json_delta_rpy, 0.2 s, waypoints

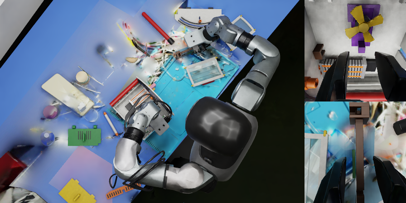R 231 -277 44, 29 41 -86, 82 -57 0, 31. L 244 31 58, 16 -1 -99, 24 97 3, 31. Camera 130 154 1206, 10 -15 -98, -84 -55 0

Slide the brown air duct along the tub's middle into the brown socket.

{"right": {"position": {"x": -6.9, "y": 7.7, "z": -3.1}, "rotation": {"roll": 1.5, "pitch": 1.1, "yaw": 1.1}, "grip": 0.37}, "left": {"position": {"x": -0.1, "y": 0.2, "z": -0.1}, "grip": 0.39}}
